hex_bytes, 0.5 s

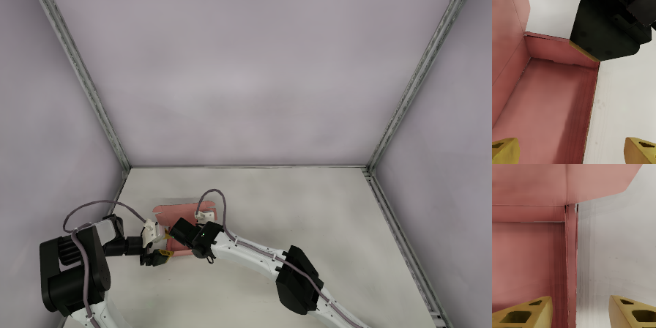R -121 806 425, -2 82 58, 99 -5 11, 32. L -252 785 391, 82 50 28, 33 -1 -94, 59. Camera 861, 0 71 70, 100 -1 0

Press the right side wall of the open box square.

8078017F88158087FCA6B80080080080080080059E
